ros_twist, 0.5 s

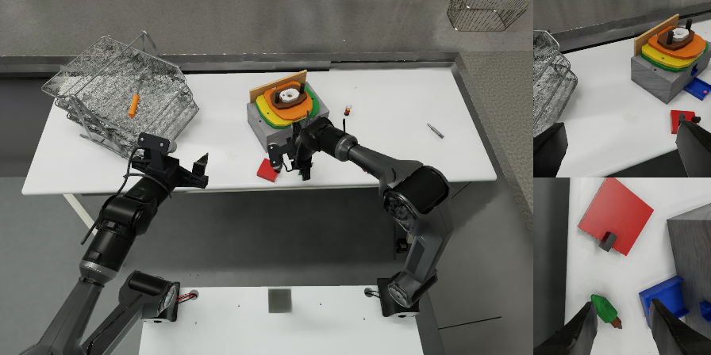R 361 -52 104, 31 14 -94, 93 15 33, 38. L 252 207 293, 84 -27 -46, -32 -95 -2, 83. Camera -141 47 895, 49 -2 -87, -3 -100 1

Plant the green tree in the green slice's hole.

right_twist: {linear: {x: 0.001, y: -0.038, z: -0.020}, angular: {x: -0.52, y: -0.10, z: 0.42}}
right_gripper: {position: 0.039}
left_twist: {linear: {x: 0.000, y: 0.000, z: 0.000}, angular: {x: 0.00, y: 0.00, z: 0.00}}
left_gripper: {position: 0.084}
